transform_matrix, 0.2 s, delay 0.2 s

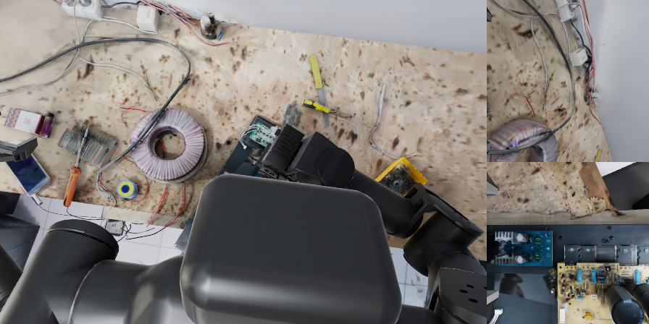R 257 -21 91, -1 1 -100, 38 93 0, 90. L 256 541 242, 70 -40 -59, -50 -87 0, 107. Camera 114 34 922, 18 3 -98, 14 -99 0
right matrix: -0.926 0.378 -0.012 0.257 0.378 0.926 0.006 -0.021 0.014 0.001 -1.000 0.091; gripper: 0.090
left matrix: 0.511 -0.497 0.701 0.256 -0.289 -0.868 -0.404 0.541 0.810 0.004 -0.587 0.242; gripper: 0.107

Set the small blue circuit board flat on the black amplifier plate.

right matrix: -0.928 0.373 -0.002 0.253 0.373 0.928 0.003 -0.041 0.003 0.002 -1.000 0.116; gripper: 0.106
